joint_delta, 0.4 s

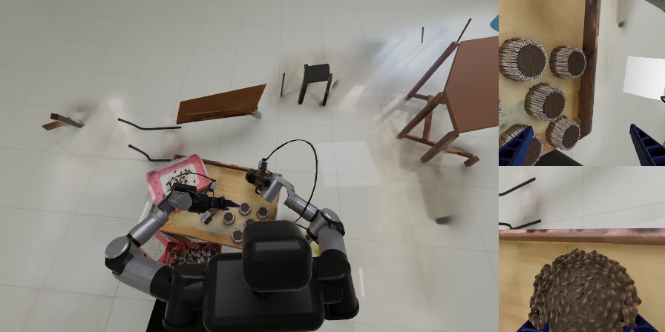R joints -52 -25 45 -83 -28 59 -20, 532 -8 114, 61 28 -74, -9 -91 -41, 49. L joints -33 70 -38 -108 112 51 71, 335 99 194, 9 -77 -63, -8 -64 76, 87. Camera 27 40 1240, 45 -3 -89, -5 -100 1

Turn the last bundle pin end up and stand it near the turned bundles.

R572469426361447553609489 L588445571562617503646501
